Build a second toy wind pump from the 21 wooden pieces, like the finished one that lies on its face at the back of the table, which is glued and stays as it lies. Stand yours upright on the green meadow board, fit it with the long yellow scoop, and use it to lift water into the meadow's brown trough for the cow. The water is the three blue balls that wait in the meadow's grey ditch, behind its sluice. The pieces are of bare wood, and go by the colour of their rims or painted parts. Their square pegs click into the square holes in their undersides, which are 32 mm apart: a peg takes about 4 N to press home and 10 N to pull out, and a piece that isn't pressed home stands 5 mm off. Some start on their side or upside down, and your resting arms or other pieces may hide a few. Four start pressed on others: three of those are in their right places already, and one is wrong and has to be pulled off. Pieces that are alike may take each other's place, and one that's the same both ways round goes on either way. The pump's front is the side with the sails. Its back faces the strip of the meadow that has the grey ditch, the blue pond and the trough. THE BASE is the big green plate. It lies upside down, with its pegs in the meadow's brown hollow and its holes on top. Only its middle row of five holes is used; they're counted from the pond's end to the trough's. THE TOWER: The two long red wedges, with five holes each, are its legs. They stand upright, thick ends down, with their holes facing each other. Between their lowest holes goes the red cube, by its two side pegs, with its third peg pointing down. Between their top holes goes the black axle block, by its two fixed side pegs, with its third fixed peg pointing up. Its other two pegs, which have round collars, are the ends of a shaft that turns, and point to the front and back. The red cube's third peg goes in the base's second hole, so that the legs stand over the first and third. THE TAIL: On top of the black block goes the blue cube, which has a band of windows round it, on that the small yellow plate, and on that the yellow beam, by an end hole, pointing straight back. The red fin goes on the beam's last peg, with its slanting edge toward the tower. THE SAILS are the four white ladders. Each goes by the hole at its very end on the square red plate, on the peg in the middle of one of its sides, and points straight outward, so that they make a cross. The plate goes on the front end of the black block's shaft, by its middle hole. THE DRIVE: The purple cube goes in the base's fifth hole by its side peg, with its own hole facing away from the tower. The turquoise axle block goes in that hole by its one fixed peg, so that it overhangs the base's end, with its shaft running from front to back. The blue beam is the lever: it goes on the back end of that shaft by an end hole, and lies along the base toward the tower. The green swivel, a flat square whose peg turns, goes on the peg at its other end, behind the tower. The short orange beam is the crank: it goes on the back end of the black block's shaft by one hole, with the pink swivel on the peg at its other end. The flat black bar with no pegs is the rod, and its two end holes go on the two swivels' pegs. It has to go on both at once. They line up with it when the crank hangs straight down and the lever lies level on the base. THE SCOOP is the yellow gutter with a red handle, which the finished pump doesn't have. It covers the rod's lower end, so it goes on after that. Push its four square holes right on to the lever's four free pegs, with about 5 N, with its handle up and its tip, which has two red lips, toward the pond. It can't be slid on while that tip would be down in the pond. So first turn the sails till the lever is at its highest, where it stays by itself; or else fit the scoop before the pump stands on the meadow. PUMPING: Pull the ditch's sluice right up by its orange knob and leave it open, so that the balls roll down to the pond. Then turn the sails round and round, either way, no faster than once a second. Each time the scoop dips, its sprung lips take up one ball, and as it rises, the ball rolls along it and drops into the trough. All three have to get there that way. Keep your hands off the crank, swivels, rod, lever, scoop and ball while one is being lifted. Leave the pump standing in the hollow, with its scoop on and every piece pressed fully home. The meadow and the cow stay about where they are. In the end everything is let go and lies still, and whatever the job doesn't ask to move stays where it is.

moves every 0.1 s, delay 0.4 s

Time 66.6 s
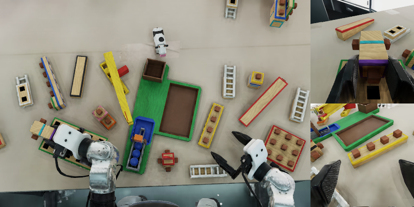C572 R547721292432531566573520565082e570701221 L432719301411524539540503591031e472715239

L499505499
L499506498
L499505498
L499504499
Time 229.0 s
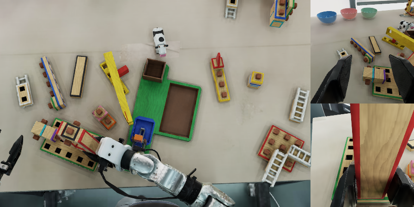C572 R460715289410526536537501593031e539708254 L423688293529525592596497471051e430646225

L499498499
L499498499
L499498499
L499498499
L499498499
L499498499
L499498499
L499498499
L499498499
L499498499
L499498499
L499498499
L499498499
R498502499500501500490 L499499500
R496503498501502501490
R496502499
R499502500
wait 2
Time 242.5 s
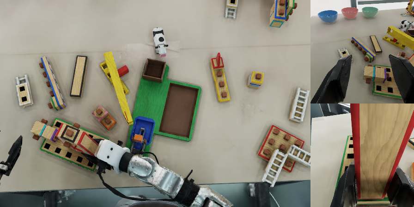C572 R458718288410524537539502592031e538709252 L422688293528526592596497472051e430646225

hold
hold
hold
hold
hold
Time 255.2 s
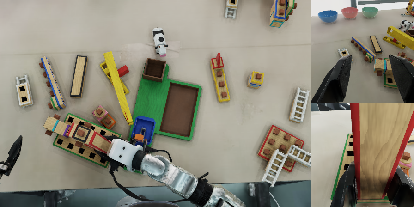C572 R468712289412525539539494592031e546708252 L422688293528526592596497472051e430646225

R546438512515509516490
R545451517512510516490
R540460518511510516490e517496488
R538468519509510515490e514497489
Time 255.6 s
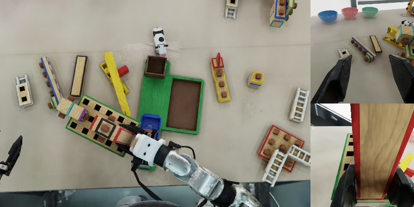C572 R482695293414512549547483587031e555706252 L422688293528526592596497472051e430646225

R526475514507508511490
R527480514506509510490
R532486514506510510490
R540490518505512511490
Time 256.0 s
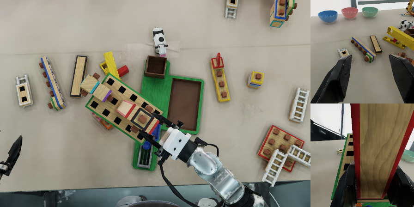C572 R496684298420497559559484579031e561705246 L422688293528526592596497472051e430646225

R529487513506509509490
R529489510507509508490
R532494509506510507490
R540499511505513507490
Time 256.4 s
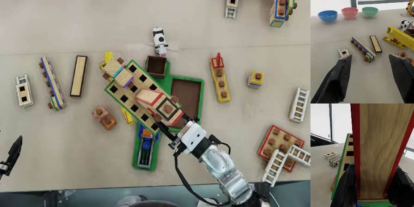C572 R506684303428490568569489572031e564706242 L422688293528526592596497472051e430646225

R529494508506510505490
R529496505506510504490
R531500503505511503490
R538506503504514503490
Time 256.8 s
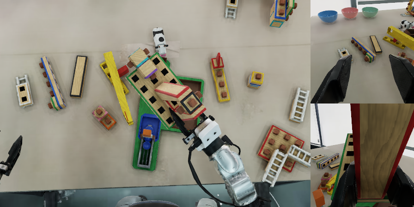C572 R516687307437486577578495563031e564706236 L422688293528526592596497472051e430646225

R528498502505510503490
R527499498505510502490
R529503495504511501490
R535510493503514500490
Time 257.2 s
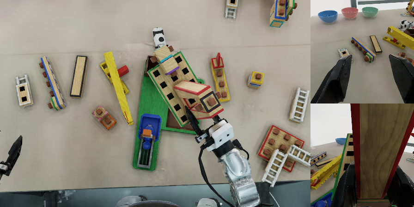C572 R524692309446486583584498554031e563707232 L422688293528526592596497472051e430646225

R525501496504510500490
R523500492504510499490
R524504486503511499490
R528510482501514498490
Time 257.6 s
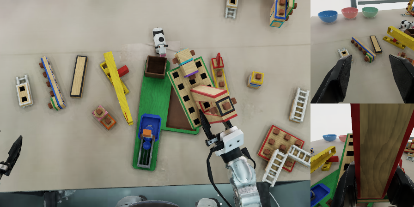C572 R534700308459489590591501542031e562707225 L422688293528526592596497472051e430646225

R522507477499514497490
R516504472498514497490
R509498475499511498490
R500492473497510499490e495484472
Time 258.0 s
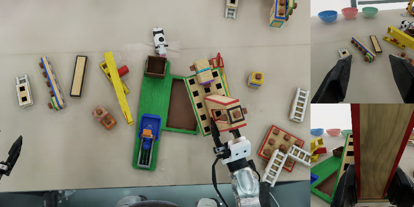C572 R542707305471494595596502529031e560706218 L422688293528526592596497472051e430646225

R495489470495509499490e495480470
R492488473496507500490
R493484479497506500490
R494483483498506500490
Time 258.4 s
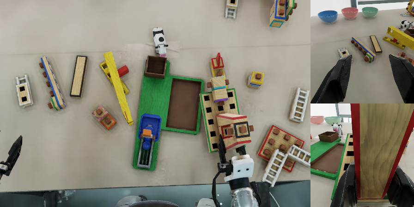C572 R547714295487505599599501513031e556703207 L422688293528526592596497472051e430646225

R494484484497505500490
R495485488499504501490
R496489492
R498492496503502500490
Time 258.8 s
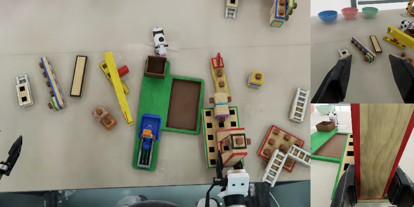C572 R545714285496518598600500504031e554696198 L422688293528526592596497472051e430646225

R499494497503502500490
R500496497e503496498
R500498497502502501490e503496498
R499497497
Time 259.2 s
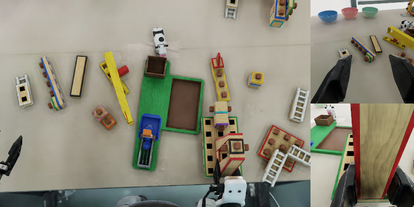C572 R544713281500524597600501500031e552692194 L422688293528526592596497472051e430646225

R500495498503502501490
R500492500503501501490
R500490501504501500490
R500490501504501500490
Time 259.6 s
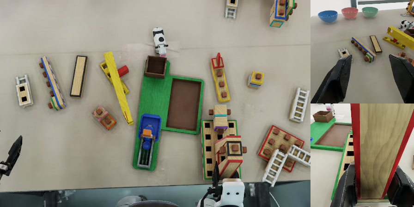C572 R543715279502526597600500499031e553691193 L422688293528526592596497472051e430646225

R500489502504501500490
R500489502504501501490
R500491502504500501490
R500495501
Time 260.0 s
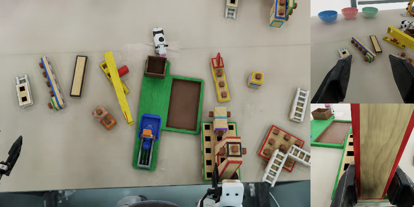C572 R543717278502528596600500497031e552691193 L422688293528526592596497472051e430646225

R500497500
hold
hold
hold
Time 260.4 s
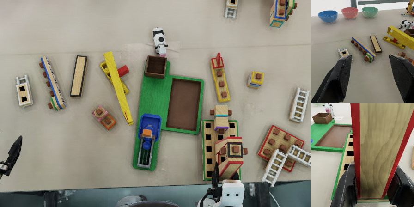C572 R543714279503524597600500497031e552691193 L422688293528526593596497472051e430646225

hold
hold
hold
hold
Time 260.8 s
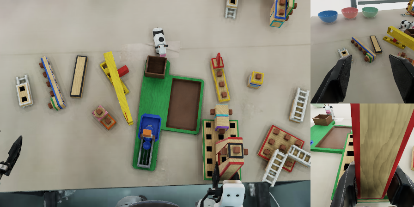C572 R543714279503524597600500497031e553691193 L422688293528526593596497472051e430646225

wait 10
R503501503
R507502506500498500490
R509504508500497500490
R511507508498497499490
R511506507498498500490
R510505506499498500490
R508505505
R508505505499499499490
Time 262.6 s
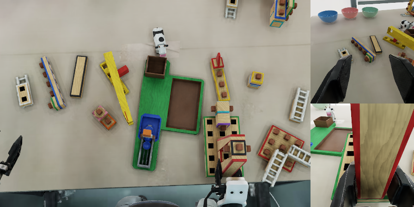C572 R545714281500522597600501500031e555692195 L422688293528526593596497472051e430646225

R508503505500499499490
R509504505499498499490
R507504504e509500505
R505502502
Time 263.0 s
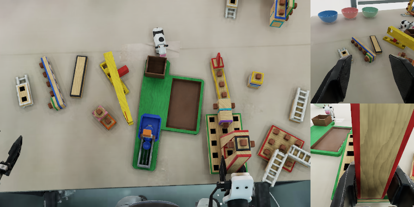C572 R548715283497523597600501503031e557693197 L422688293528526593596497472051e430646225

R503502500
R503501500
R502502500
R502502500
